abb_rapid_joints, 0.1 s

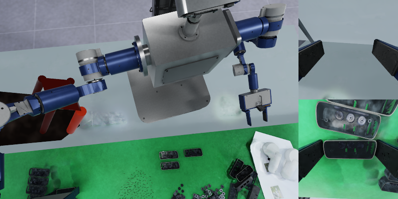R joints -113 -46 100 -70 136 88 1, 486 -616 16, 1 1 -100, -13 -99 -1, 86. L joints -43 -89 108 -143 32 32 -20, 440 391 -172, 92 -1 -40, -2 -100 -2, 86. Torso joints 195. Base. Camera 348 -218 773, -20 5 -98, 26 96 0
T_ROB_R: MoveAbsJ [-112.7,-45.8,100.1,-70.4,135.8,87.9,0.6], vmax, fine, tool0;
T_ROB_R: g_MoveTo 86.0;
T_ROB_L: MoveAbsJ [-42.8,-88.9,108.1,-142.6,32.3,32.2,-20.3], vmax, fine, tool0;
T_ROB_L: g_MoveTo 86.0;
Set_torso [194.6];
Set_base [0.0,0.0,0.0];

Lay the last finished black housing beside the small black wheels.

T_ROB_R: g_MoveTo 83.2;
